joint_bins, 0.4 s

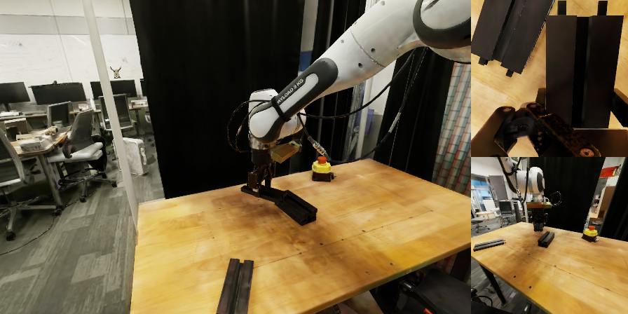R joints -17 30 20 -104 -13 131 -9, 647 15 81, -2 0 -100, -31 95 1, 64. Camera 94 485 488, 78 -51 -35, -56 -83 -4

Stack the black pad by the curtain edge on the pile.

121 113 118 106 139 137 157 71
